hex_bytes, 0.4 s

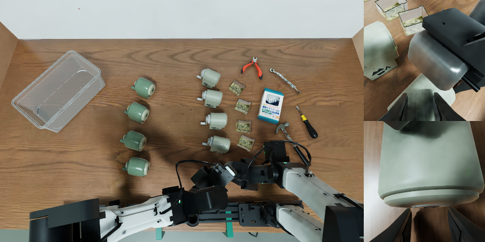R 167 777 76, -68 73 5, 9 1 100, 33. L 116 705 76, 57 63 52, 66 2 -75, 24. Camera 795, -1 94 35, 100 1 0

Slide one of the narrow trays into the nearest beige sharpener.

7BF8148097E377F7CEA687FB7FC802800800800BBD
